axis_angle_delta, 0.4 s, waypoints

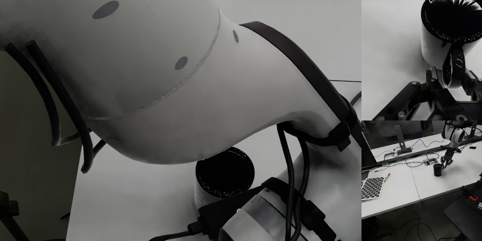R 530 -59 54, -6 67 -74, 100 9 0, 35. Camera 368 -336 806, 15 52 -84, 96 -27 0

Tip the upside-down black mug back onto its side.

position: 0.6 0.0 0.0; rotation: -0.19 0.24 0.95 1.3; gripper: 0.0
